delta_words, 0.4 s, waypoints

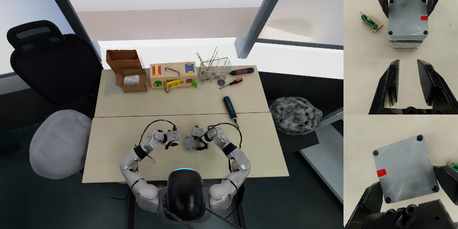R 132 972 263, -53 85 -5, -6 2 100, 75. L 23 941 258, 67 74 5, 7 0 -100, 25. Camera 1040, -1 91 41, 100 1 0

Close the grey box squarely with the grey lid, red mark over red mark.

R down 10 away 2 cw 1 close 40 L right 1 away 1 tipaway 0 open 1
